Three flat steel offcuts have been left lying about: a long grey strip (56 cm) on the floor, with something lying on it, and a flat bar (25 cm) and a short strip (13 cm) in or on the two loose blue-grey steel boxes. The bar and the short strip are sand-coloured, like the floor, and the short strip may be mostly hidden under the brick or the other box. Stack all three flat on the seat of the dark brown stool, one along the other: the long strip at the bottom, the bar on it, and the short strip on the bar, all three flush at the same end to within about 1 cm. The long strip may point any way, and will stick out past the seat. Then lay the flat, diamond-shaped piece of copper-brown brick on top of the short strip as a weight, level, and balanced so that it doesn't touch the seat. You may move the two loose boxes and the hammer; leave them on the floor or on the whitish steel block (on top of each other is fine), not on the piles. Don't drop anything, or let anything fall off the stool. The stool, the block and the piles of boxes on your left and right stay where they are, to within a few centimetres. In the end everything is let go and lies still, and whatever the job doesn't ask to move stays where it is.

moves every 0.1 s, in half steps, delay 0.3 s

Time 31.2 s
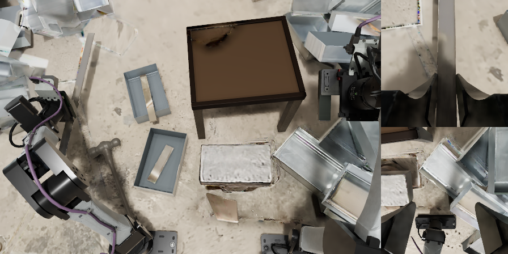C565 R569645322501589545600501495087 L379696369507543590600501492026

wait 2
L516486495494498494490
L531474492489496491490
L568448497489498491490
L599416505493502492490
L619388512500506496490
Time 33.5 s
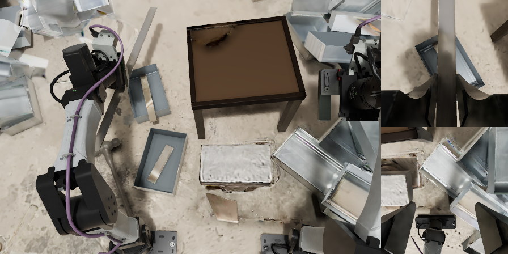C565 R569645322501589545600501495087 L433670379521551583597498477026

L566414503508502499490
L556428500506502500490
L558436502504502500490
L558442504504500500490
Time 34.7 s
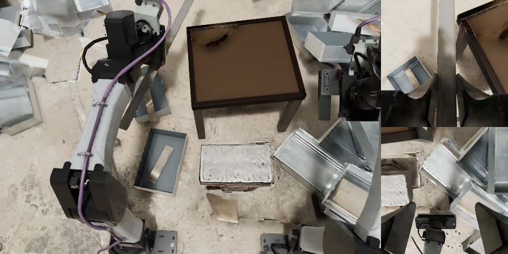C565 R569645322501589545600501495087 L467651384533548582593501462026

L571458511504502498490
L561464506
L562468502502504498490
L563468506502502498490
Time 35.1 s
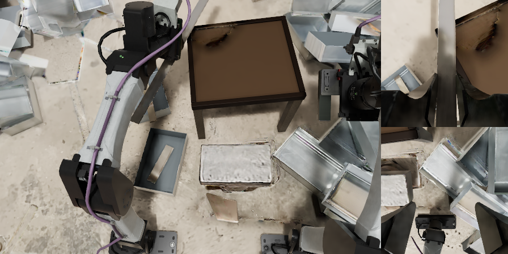C565 R569645322501589545600501495087 L478648386537547580591501458026

L573466511504504500490
L558470504
L560476502502504498490
L560480504500502498490
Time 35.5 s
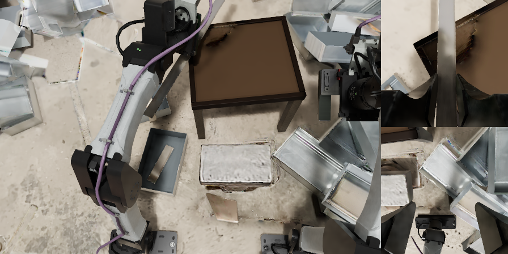C565 R569645322501589545600501495087 L490647388541547578588501453026

L573478511502504498490
L559480506
L560484504502504498490
L559484506502502498490
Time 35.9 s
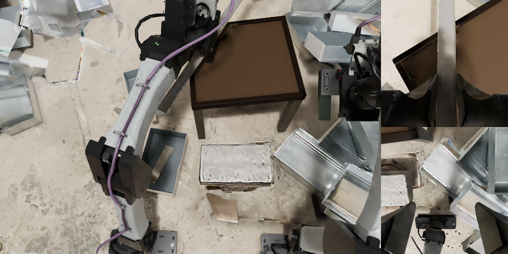C565 R569645322501589545600501495087 L500647389545547576586501448026

L561482512504502496490
L559484508504504496490
L548488503
L536488503502500498490
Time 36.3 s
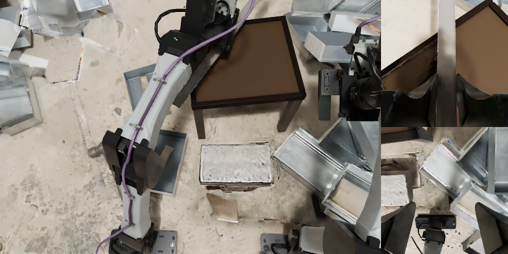C565 R569645322501589545600501495087 L513648392550546573582502443026

L528486504
L522484504504498498490
L518482503
L514482501504498496490
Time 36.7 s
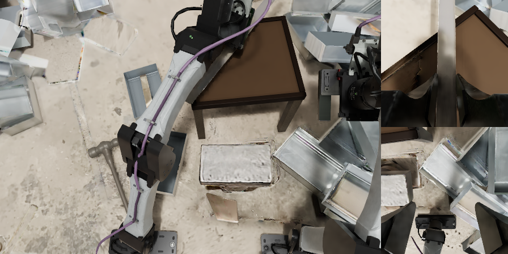C565 R569645322501589545600501495087 L522650393553546571580501440026

L514480501
L516480503504498496490
L520480505504498496490
L516480503504498496490
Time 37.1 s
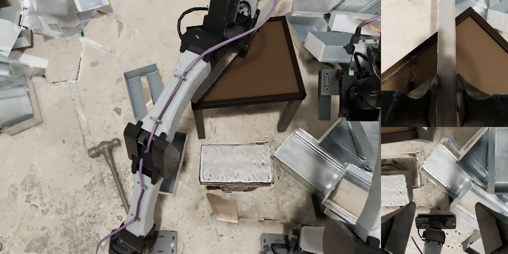C565 R569645322501589545600501495087 L525652394554546571579502439026

L508480497
L502476494
L502474496
L502474496
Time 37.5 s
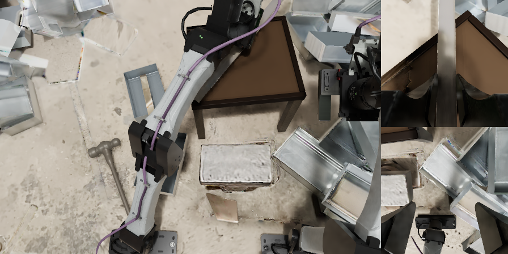C565 R569645322501589545600501495087 L527653395555545570579502438026

L500476496
L500484498
L500494498
L498494498
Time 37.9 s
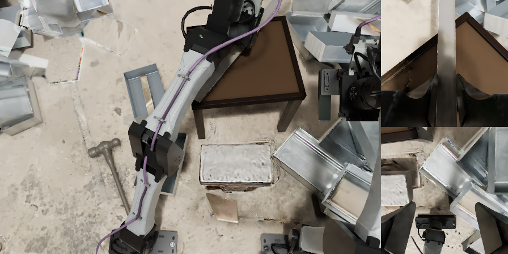C565 R569645322501589545600501495087 L528651394555545571579501439026

L498494500
L500494500
L500494500
L500494500
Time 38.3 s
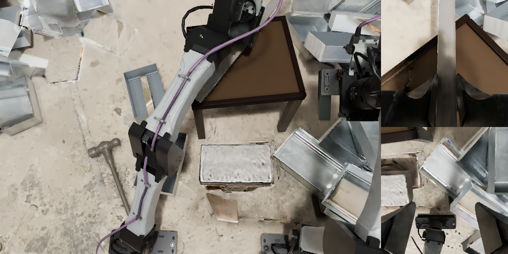C565 R569645322501589545600501495087 L528650394554544572580501439026

L500496500
hold
hold
hold
L502506504504500500490
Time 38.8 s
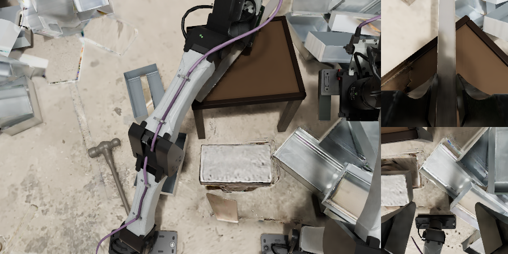C565 R569645322501589545600501495087 L528650394554544572580501440026

L505512508506500498490
L504524506
L502516502506500498490
L502484500510500495490
L500482498508500495490
L500488496508500497490
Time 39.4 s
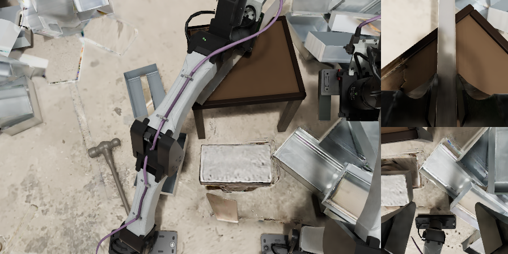C565 R569645322501589545600501495087 L528657395553547570580501440026

L500490496506500498490
L498496494
L498502494502500500490
L497506492
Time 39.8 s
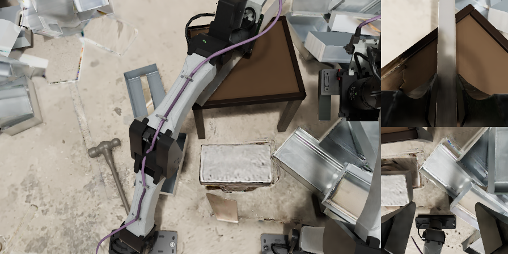C565 R569645322501589545600501495087 L528657395553546571580501440026

L497506492
L497506492
L497506492
L497506492
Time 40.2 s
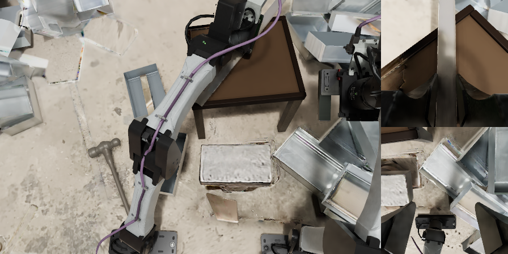C565 R569645322501589545600501495087 L528657395554545572580501440026

L497506492
L497506492
L497506492
L497506492
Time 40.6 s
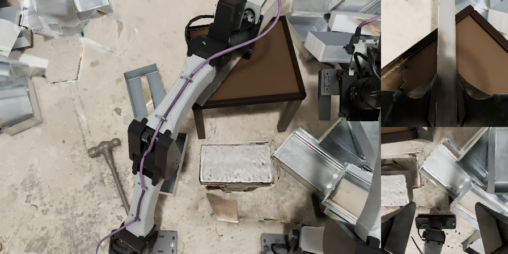C565 R569645322501589545600501495087 L528657395554544572580501440026

L497506492
L498506494
L498506494
L498506494
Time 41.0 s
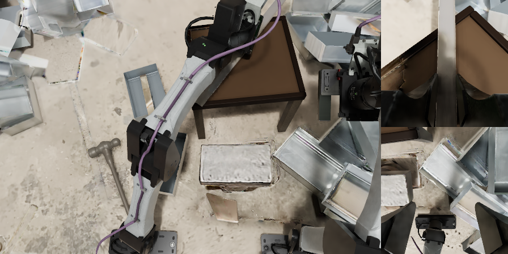C565 R569645322501589545600501495087 L528657395554543573580501440026

L498506494
L498506494
L498506494
L498506494
L498506494
L500506496
L500506496
L500506498
L500506498
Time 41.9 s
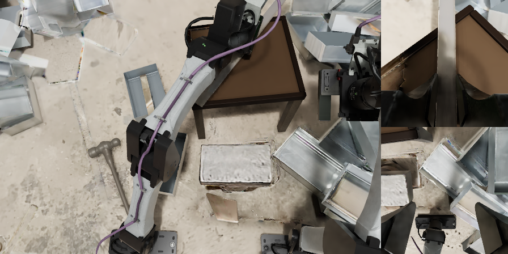C565 R569645322501589545600501495087 L528657395553543572580502440026

L500506498
L500504498
L500506498
L498504498
L498504498498500502522
L500504498498500502522
L500504500498500500520
L504504504
L504504504
L504504504
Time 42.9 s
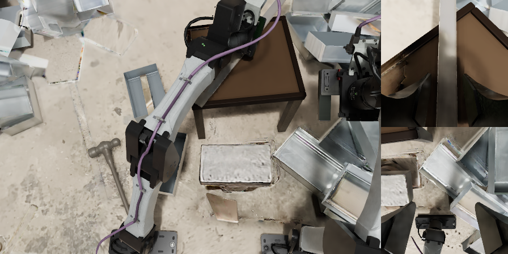C565 R569645322501589545600501495087 L527657394553545572580502441046

L504504504
L504486504
L504468504
L482452505500496500500
L464452507498492502500
L434486505492486507500
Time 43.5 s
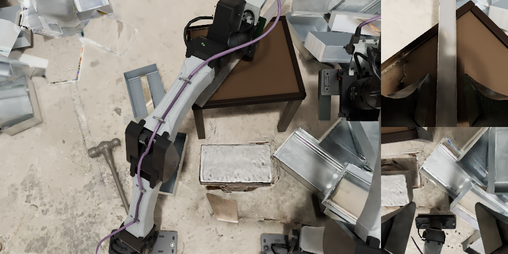C565 R569645322501589545600501495087 L527656393553546572580501440047

L416512506487480509500
L394528510485474509500
L410508508492478507500
L408484503496476504500
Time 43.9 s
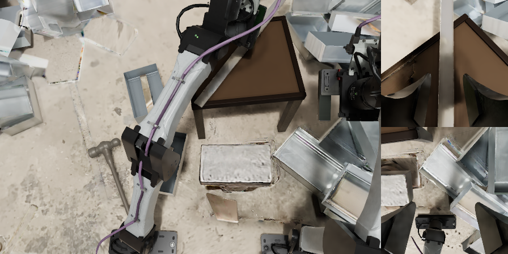C565 R569645322501589545600501495087 L524647391552546572581501441047

L408466499498472502500
L393470496496468504500
L406476501496470504500
L402486499494470506500
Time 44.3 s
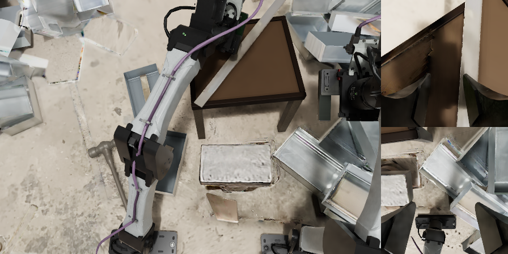C565 R569645322501589545600501495087 L512653390544557570585500447047

L402492497490468507500
L389490494490464507500
L406478497496468504500
L402470501500466504505
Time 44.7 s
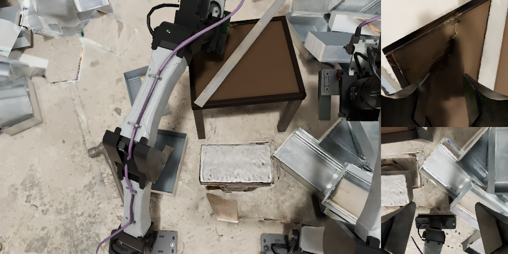C565 R569645322501589545600501495087 L502652389536561571589500455047

L400468503500466502505
L390470504500462502500
L382478510502458502500
L385488514504458502500
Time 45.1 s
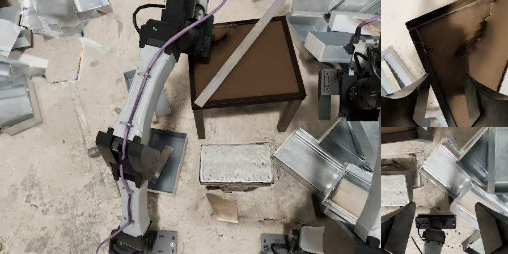C565 R569645322501589545600501495087 L490655387525569568594499466049

L393494516504460502500
L401512511502462502500
L404528509500462500500
L406540509498464500500
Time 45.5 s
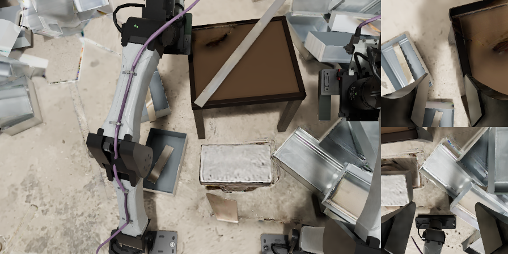C565 R569645322501589545600501495087 L473656387513573567598499483052

L429514519508472501500
L434510525512472501505
L435518523512472501505
L425532517508468501500
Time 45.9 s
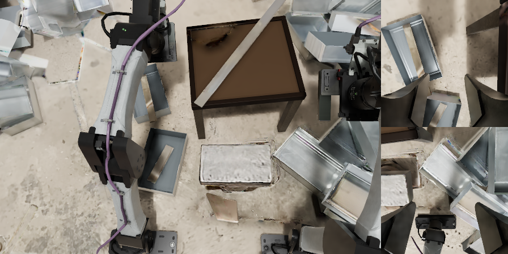C565 R569645322501589545600501495087 L461665384503580560600499497052

L431520521510472501500
L432522525510472501500
L434526527512474501500
L432538525510474503500
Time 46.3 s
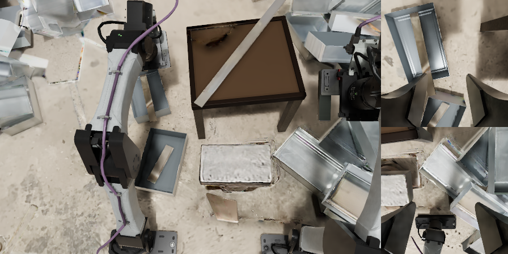C565 R569645322501589545600501495087 L454673383498583556600498507056

L437534523510476503500
L447524522510480505500
L459518519508484505500
L463520515506486506500
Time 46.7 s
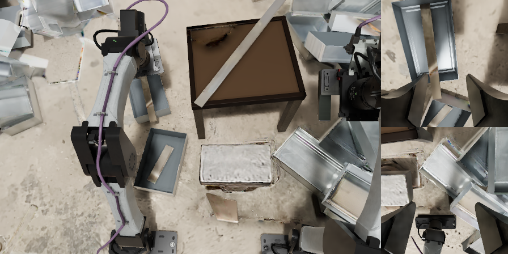C565 R569645322501589545600501495087 L447681382494585552599498515056

L463522513506486506500
L463524513504488506500
L463520513506488506500
L465516517506488506500
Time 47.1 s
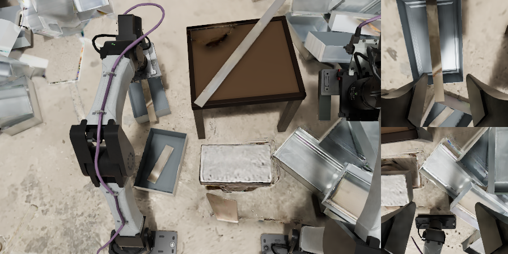C565 R569645322501589545600501495087 L445684381492586551598498519056

L467520512506488506500
L467520512504488506500
L467520512504490506500
L469512516506490506500
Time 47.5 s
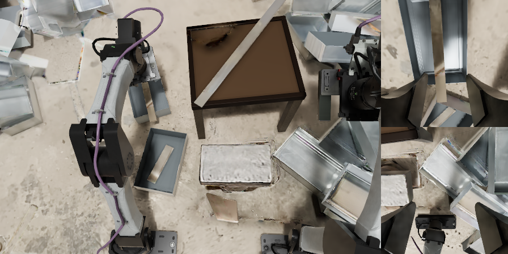C565 R569645322501589545600501495087 L444688380492587548598498520056

L469510516507490508500
L471510516507490508500
L471510516507490508500
L473510516506490506500
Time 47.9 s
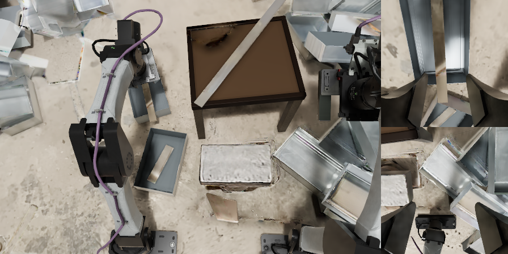C565 R569645322501589545600501495087 L443689380491588547598499521056

L475510516506492506500
L483506513506494504500
L491506511
L498504506
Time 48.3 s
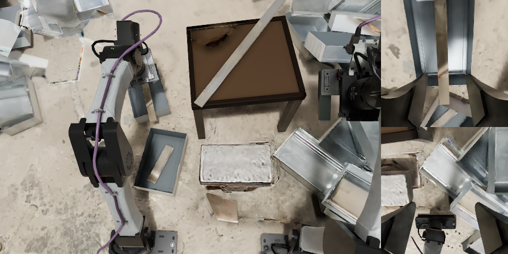C565 R569645322501589545600501495087 L441689380489587548597500523056

L502502504
hold
L502504498
L502504498
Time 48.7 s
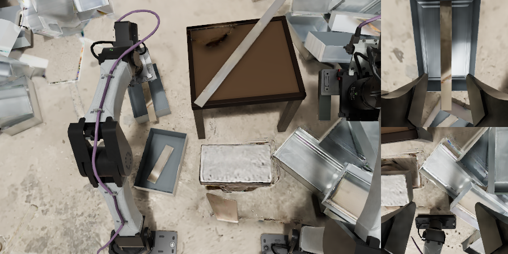C565 R569645322501589545600501495087 L439690382486586550597501525056

L502504498
L502504498
L502504498
L502504498
L502504498
L502504498
L502504498
L502504498
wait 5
L499514518508500499500
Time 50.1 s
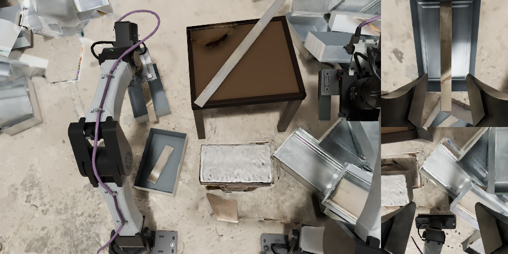C565 R569645322501589545600501495087 L439690382486586550597501525056

L499528538518500501500
L498554534516500501494
L498562526512500499494
L498544522510500499500
L497534520508500499500
L495526518510500499500
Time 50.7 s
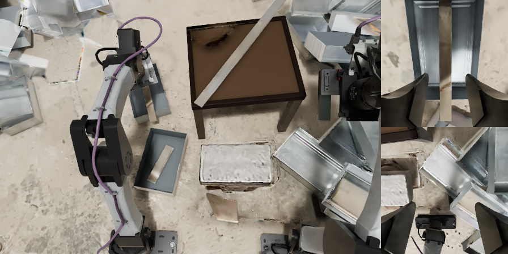C565 R569645322501589545600501495087 L439698382486585551597500525053

L495526514508500499500
L495526508
L495520512506500500500
L495512512
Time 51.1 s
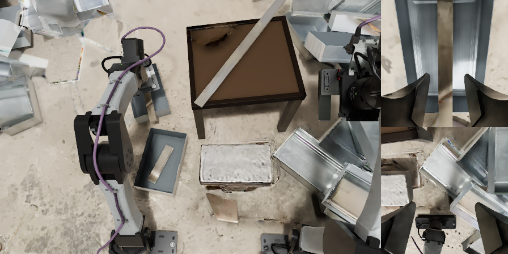C565 R569645322501589545600501495087 L439706382486585550597501525051

L495508514506500500500
L497508510504500500495
L496508506502500500495
L496510502
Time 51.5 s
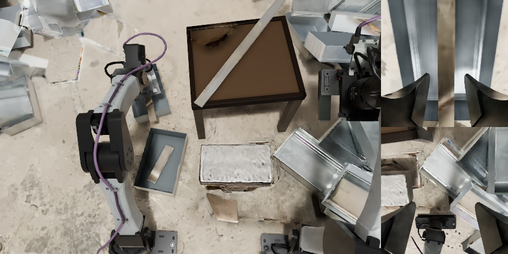C565 R569645322501589545600501495087 L439711381486586550597501525051

L496510502500500500500
L496506504
L495500508
L495494510
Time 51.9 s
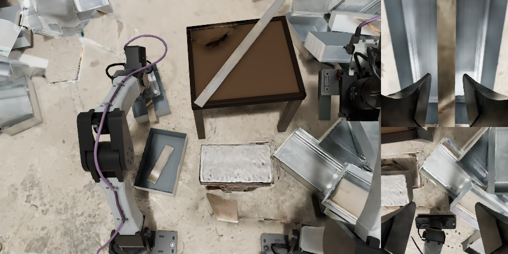C565 R569645322501589545600501495087 L439713381486586549597501525046

L495492510
L495492510
L495492510
L497492510
L499492510
L501492510
